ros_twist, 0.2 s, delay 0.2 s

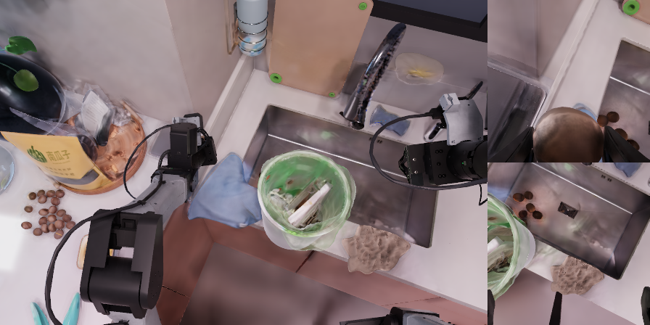R 283 -295 315, 45 -1 -89, 2 -100 2, 98. L 510 138 76, 74 -19 -65, -9 -98 19, 46. Camera 54 56 842, 45 -3 -89, -10 -99 -2

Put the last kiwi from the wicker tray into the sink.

right_twist: {linear: {x: 0.000, y: 0.000, z: 0.000}, angular: {x: 0.00, y: 0.00, z: 0.00}}
right_gripper: {position: 0.098}
left_twist: {linear: {x: -0.003, y: -0.104, z: -0.095}, angular: {x: 0.17, y: 0.00, z: -0.48}}
left_gripper: {position: 0.044}
